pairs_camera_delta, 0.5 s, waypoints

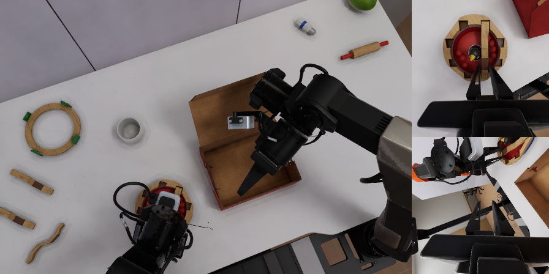R 71 97 645, -57 77 27, 34 -8 94, 23. L -85 195 771, 9 -11 99, 96 27 -6, 20. Camera 843, 0 -26 -97

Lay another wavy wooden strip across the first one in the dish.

R: position x=+0 y=+0 z=+0 grip=+1 | L: position x=-58 y=+1 z=-34 rotation rx=-3.0 ry=-4.7 rz=+5.4 grip=-1
